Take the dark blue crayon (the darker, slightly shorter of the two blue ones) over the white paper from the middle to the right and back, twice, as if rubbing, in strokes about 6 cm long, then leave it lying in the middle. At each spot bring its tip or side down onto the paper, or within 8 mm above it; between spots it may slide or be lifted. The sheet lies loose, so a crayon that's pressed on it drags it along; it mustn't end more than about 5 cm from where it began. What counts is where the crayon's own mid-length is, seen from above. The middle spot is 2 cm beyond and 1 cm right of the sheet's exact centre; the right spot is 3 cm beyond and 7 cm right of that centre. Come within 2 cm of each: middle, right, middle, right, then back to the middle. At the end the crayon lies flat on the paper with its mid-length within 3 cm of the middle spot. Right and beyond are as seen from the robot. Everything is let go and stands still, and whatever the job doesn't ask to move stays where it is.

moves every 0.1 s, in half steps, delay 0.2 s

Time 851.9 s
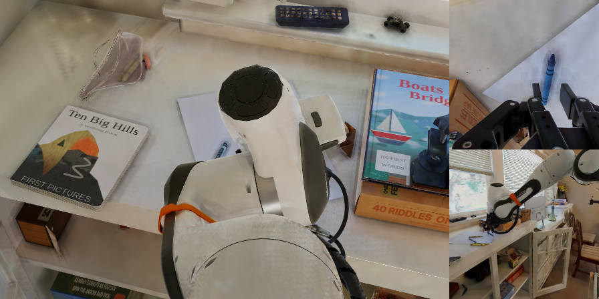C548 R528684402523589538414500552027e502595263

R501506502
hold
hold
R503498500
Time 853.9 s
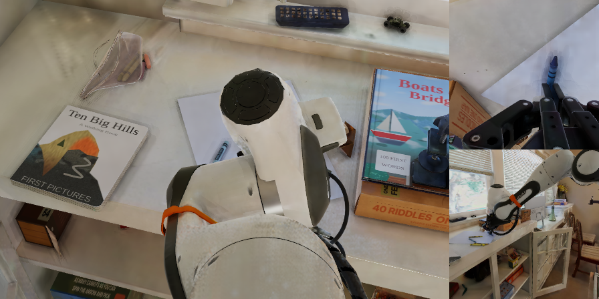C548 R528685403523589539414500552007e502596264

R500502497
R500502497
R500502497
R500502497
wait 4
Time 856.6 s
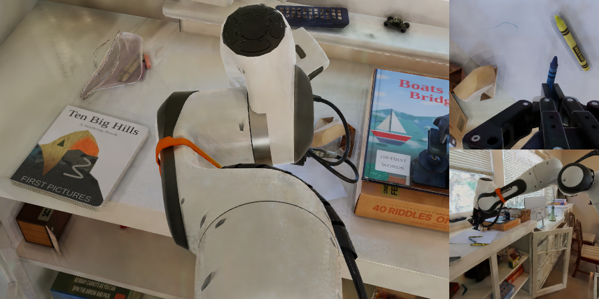C548 R518676427511588545402502522007e504608278

R491528521
R492520515
R490516513
R489512512
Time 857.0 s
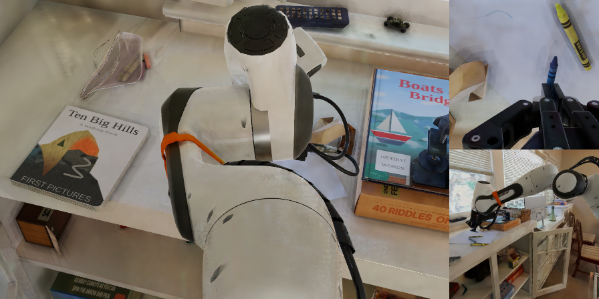C548 R518680430510589545402501520007e505612281

R491512511
R491508511
R492510512
R492512512
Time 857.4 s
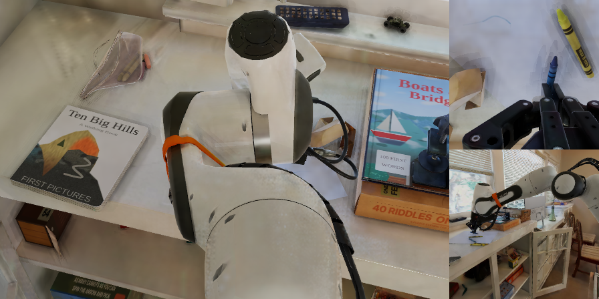C548 R518683430510589544402501520007e505613282

R492512512
R491508511
R492504509
R492500509
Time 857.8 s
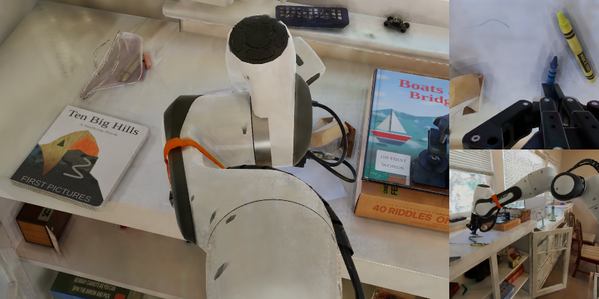C548 R518685430509589544402501520007e506614283

R492498509
R492496509
R492496509
R492496509
R492496509
R492496509
R494498508
R494498508
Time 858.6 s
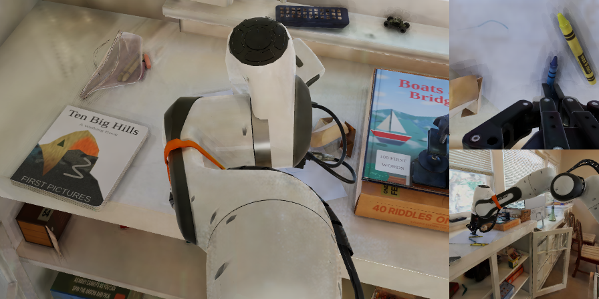C548 R518685431509589544402500520007e506614283

R497500505
hold
hold
hold
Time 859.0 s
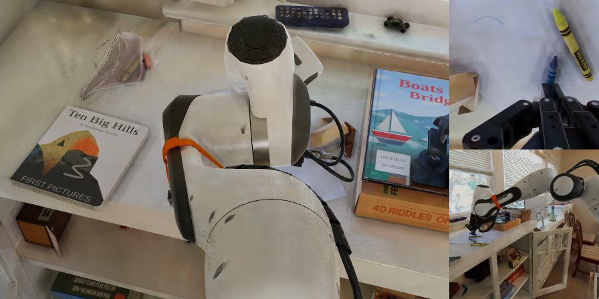C548 R517685431509589544402500520007e505615283

hold
hold
hold
hold
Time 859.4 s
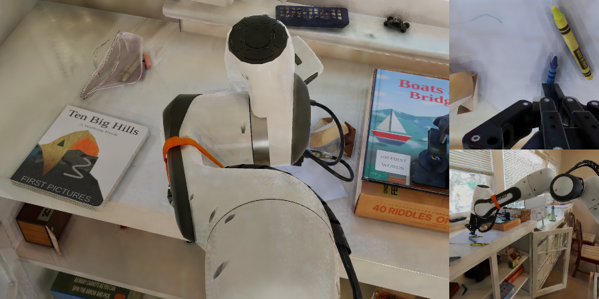C548 R517685432508589545402499520007e505615284

hold
R502500496
R507502496
R513502497499502498493
R528500502499504498493
R542500506499506498493
R556500507499508498493
R563502506500508500493
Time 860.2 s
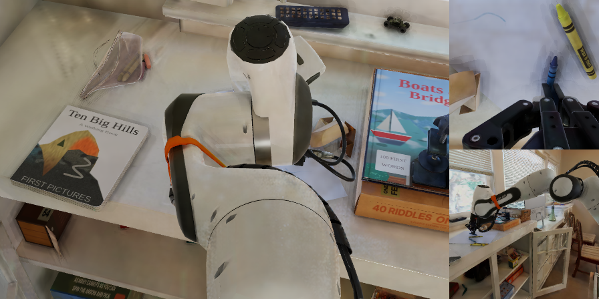C548 R519685432509589545402500521007e506616284

R561502495500508500493
R558502485498508501493
R544500478
R530500474
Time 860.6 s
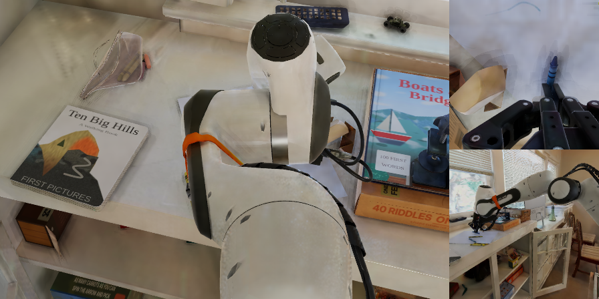C548 R527685433511589544403500525007e507617285

R511500482
R497500490
R477500501499496498493
R465500512
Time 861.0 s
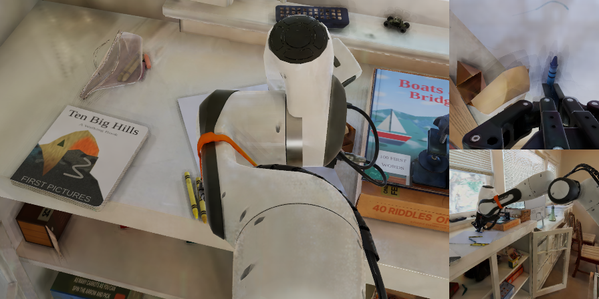C548 R532685432512589544404499527007e509617285

R451500508499492498493
R446500504499492498493
R448500495499492498493
R451500486499492498493
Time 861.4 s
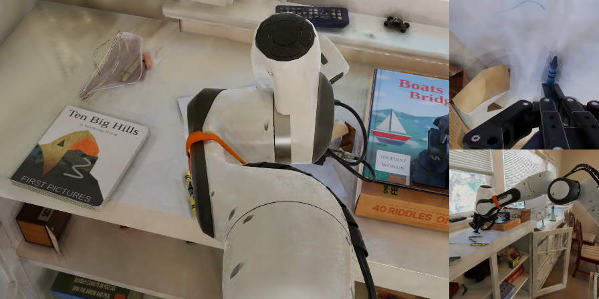C548 R526685433511589544403499524007e507618285

R463500484
R473500481
R492498481
R507496481
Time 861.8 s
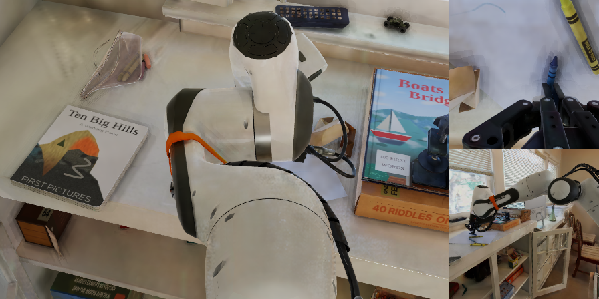C548 R518685434509589544402499521007e505618286

R527496485499502498493
R543496489499504498493
R559496492499506498493
R567496495499508498493
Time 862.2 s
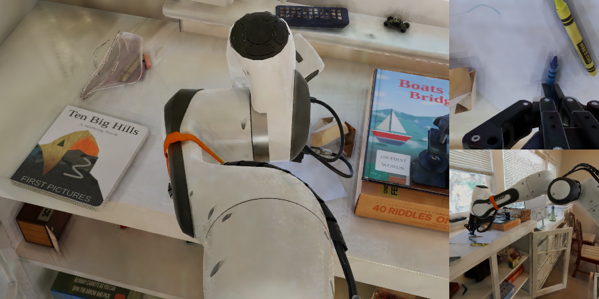C548 R519685434509589544402499521007e505618286

R563498488499508498493
R556500479500508500493
R542502475
R529502472
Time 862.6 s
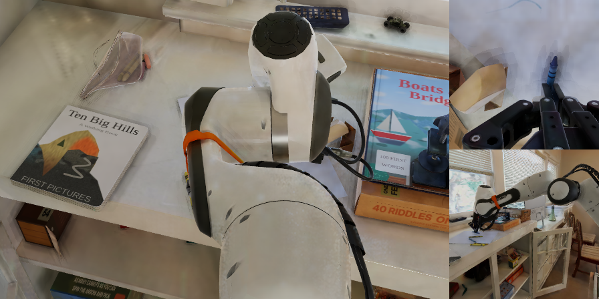C548 R528685433511589544403500525007e508618285

R511500480
R498498489
R479496500500496500493
R465496509502494499493
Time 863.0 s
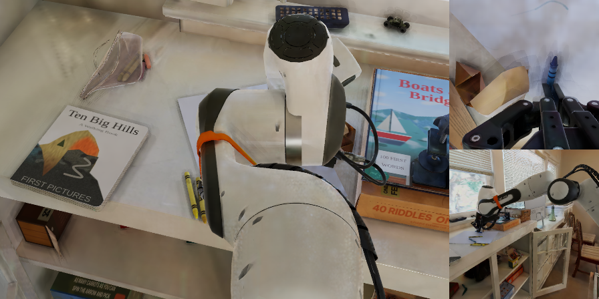C548 R532685432512589543404499527007e509618285

R453496506502492499493
R450496503500492500493
R460498500500494500493
R469498495
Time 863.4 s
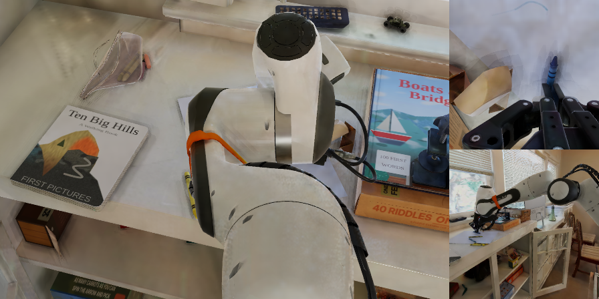C548 R525685433510589544403499524007e507618286

R475498490500496500493
R478498487
R480498486
R483498483500498497493
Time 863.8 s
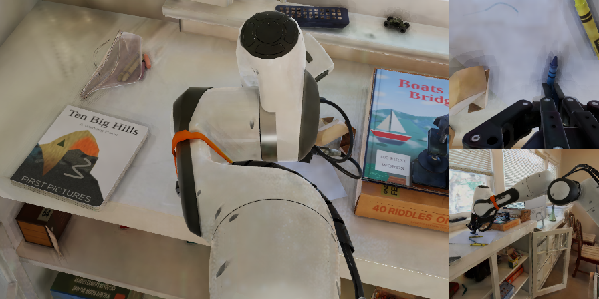C548 R521685434509589544402499522007e506618286

R483500480
R483500480500498497493
R489498481
R494498481
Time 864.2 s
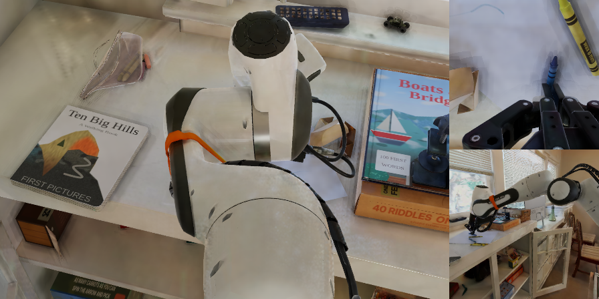C548 R518685434508589544402499521007e505618286

R499500480
R501500480
R501500480
R501500480
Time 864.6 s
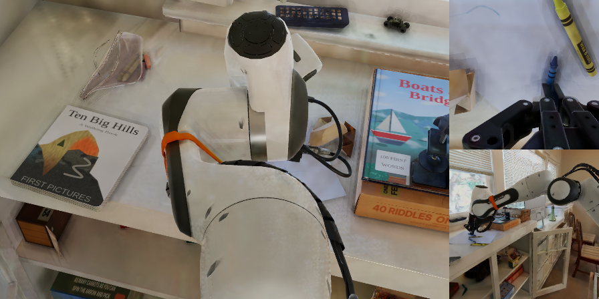C548 R517686434508589544402499520007e504617286

R501500480
R503502479
R504508480
R504514483
R502518487
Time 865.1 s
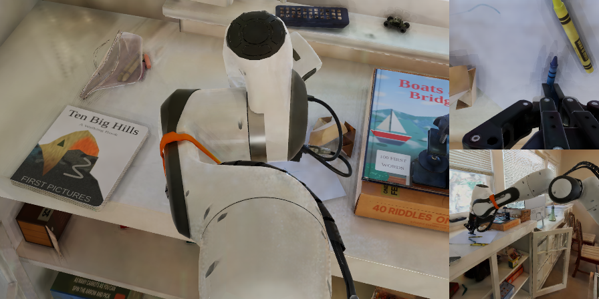C548 R517683433509589545402500520007e504616285

R502520490
R501520492
R500516494
R500510497
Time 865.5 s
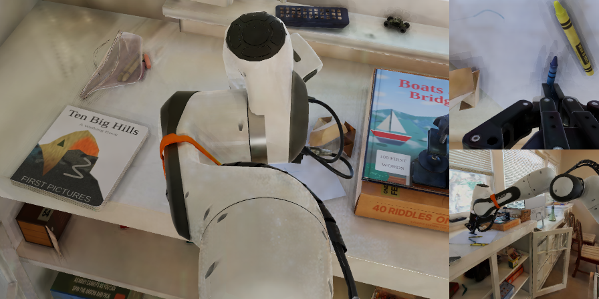C548 R517684432509589545402500520007e504615284

R499504498
hold
hold
R500502500498500501517
R500504500498500501517
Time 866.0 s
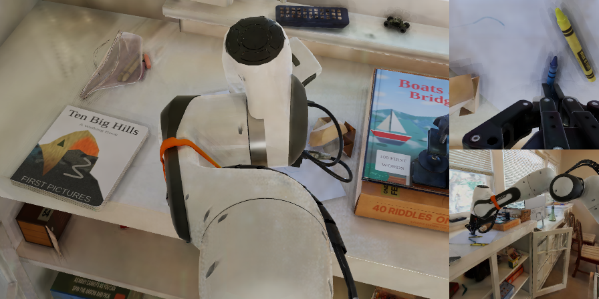C548 R517685431509589544402500520007e504615284

R500504500498500501517
R500504500498500501508
hold
R497504500
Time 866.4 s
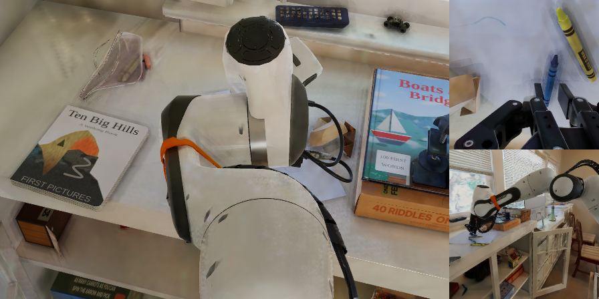C548 R517685431509589544402500520024e504615284

R497504500
R497504500
R497504500
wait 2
R500490500
R500476500
R498454489
R496434477
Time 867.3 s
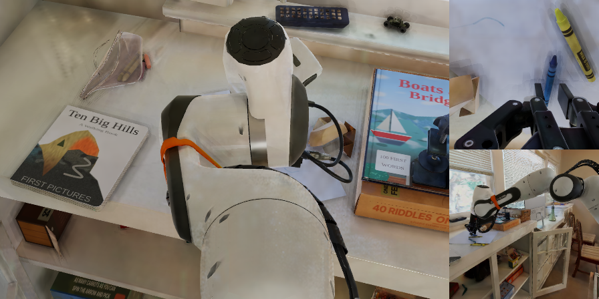C548 R517685431509589544402500520023e505614283

R493422464
R491418450
R490434448
R490450448
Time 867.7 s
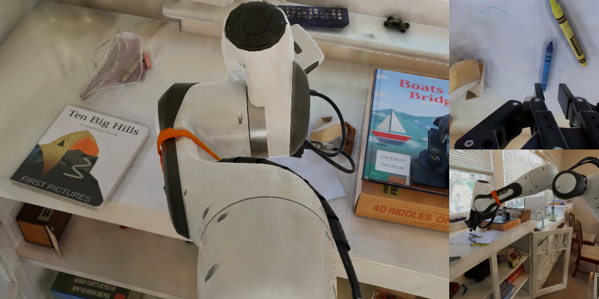C548 R517677430510589545402500520023e504611281

R492474460
R494490471
R494500481
R494502487
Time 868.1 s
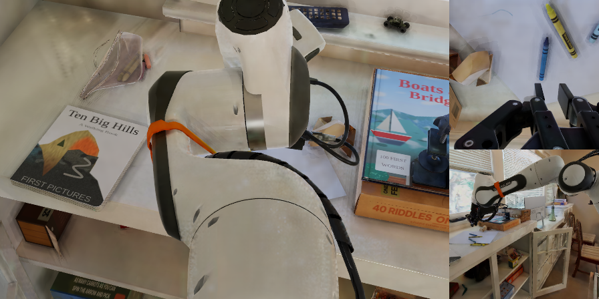C548 R516669425511589545402501520023e503606276

R494502490
R495498491
R495496491
R496494493
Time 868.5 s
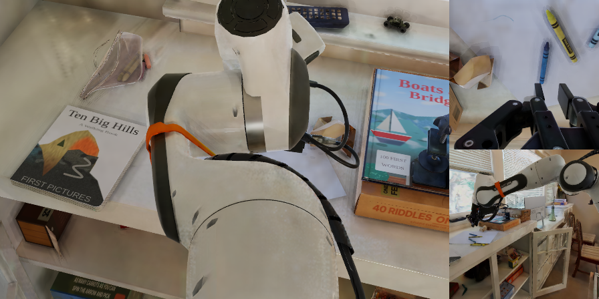C548 R516669424511589544402502520023e503605275

R495494491
R493494492
R493496492
R493496492
R493496492
R495496494
R495494494
R496494493
R496496493
R496498493
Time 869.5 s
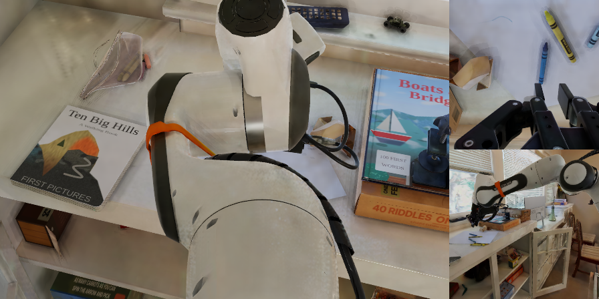C548 R516669424510589544402501520023e503605275

R498498494
R498498494
R498496494
R498496494
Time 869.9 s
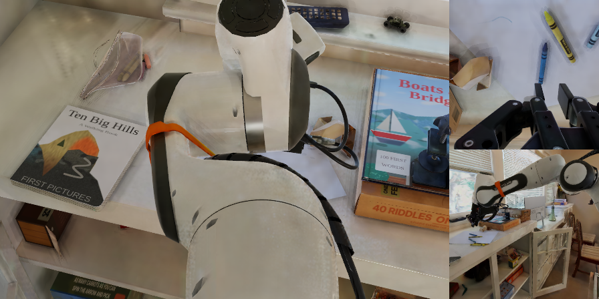C548 R516669424510589544402501520023e503605275

R498496494
R498496494
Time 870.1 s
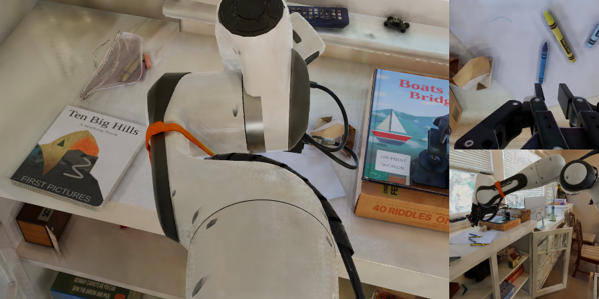C548 R516669424510589544402501520023e503605275

done
